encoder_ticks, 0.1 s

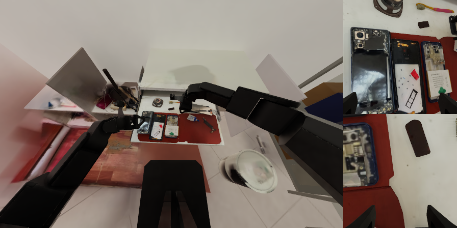R joints -51 20 76 -65 -48 34 59, 567 -49 53, 2 24 -97, 99 -17 -2, 52. L joints -9 -34 -13 115 58 14 -51, 446 204 125, 52 -48 -70, -17 -87 47, 83. Torso joints 13. Base. Camera 217 23 593, 50 0 -87, 0 -100 0
1465,2270,2911,1311,1503,2437,2718,52,1945,1658,1900,3358,2707,2206,1463,83,13,0,0,2048

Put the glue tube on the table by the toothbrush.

1506,2320,2877,1224,1495,2349,2774,59,1945,1658,1900,3358,2707,2206,1463,84,13,0,0,2048
